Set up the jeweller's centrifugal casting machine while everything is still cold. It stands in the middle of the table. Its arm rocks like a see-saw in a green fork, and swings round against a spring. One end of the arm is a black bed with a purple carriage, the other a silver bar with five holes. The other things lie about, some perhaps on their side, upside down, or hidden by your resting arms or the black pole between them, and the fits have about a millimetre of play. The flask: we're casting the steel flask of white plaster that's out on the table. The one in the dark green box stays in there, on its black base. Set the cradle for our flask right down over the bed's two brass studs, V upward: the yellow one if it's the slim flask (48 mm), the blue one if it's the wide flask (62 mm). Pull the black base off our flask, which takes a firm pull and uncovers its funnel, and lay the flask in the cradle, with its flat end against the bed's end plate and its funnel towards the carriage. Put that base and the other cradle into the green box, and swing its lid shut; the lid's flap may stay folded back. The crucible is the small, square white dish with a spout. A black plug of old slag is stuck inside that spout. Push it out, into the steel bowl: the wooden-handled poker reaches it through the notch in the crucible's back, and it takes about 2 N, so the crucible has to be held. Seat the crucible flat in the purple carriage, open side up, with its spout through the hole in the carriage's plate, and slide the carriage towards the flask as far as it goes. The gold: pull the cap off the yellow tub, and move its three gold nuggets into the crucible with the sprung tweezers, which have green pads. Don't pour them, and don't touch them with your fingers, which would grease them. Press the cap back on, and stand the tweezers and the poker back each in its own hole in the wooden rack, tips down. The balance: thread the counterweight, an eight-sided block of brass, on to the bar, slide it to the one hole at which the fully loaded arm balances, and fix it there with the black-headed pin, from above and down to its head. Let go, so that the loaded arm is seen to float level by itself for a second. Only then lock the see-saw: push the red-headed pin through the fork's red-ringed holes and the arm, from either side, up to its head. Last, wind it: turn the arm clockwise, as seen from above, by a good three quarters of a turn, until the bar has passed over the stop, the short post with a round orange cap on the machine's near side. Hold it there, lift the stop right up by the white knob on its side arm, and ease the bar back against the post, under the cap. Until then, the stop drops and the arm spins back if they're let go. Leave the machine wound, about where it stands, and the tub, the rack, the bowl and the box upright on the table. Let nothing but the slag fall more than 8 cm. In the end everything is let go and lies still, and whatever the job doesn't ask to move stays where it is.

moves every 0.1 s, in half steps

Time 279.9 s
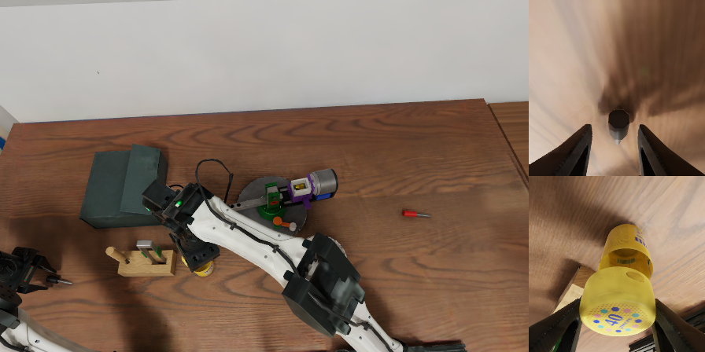C561 R456679293481598493557505418053 L365701285527596496519498598037

R505512495 L509508506
R505514493 L509510506
R505514493497500495490 L509510506
R507514493497500495490 L509510508
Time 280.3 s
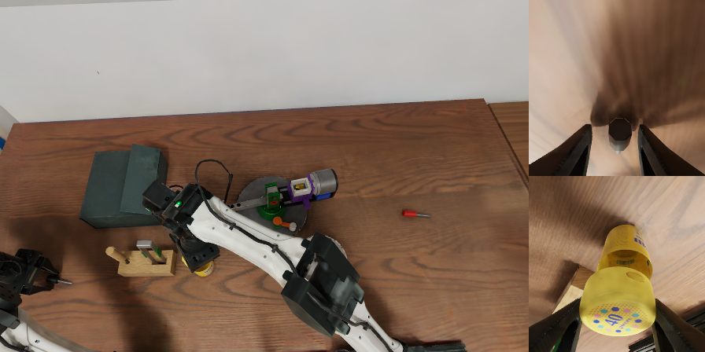C561 R456680293482598493557504418053 L365703284527596497519498598037

R505514493 L509506508
R505510495 L509502508
R505508495 L509500508
R505508495 L509500508
R507508497 L509500508
R507508497 L507500507
R507508497 L509500508
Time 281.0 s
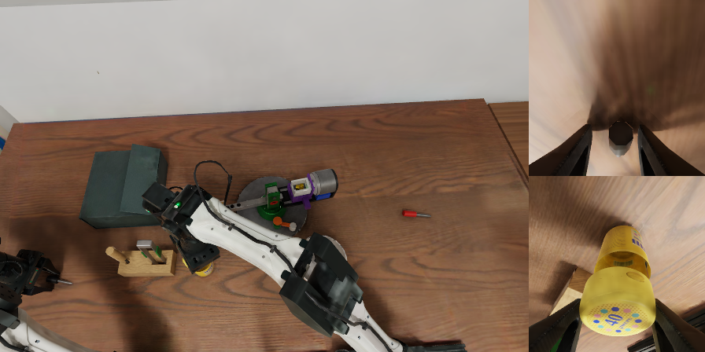C561 R457680292483598492557503418053 L366704284526596497518498598037

R505506497 L509500508
R505504497 L507498507
L507500507
L507500507
